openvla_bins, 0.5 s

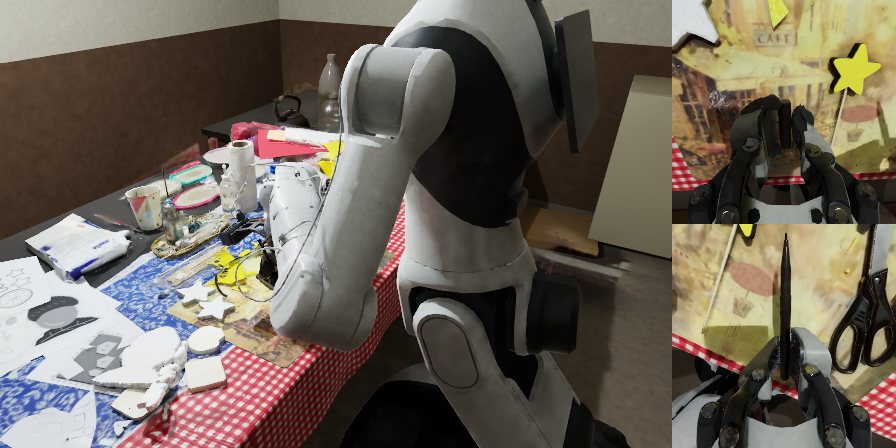R -4 77 1128, -28 86 43, 5 -43 90, 9. L -131 126 1032, -21 75 63, 51 -46 72, 10. Camera 659, 0 -88 -48

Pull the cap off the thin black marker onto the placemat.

128 144 137 133 128 125 0 128 147 130 123 127 129 0
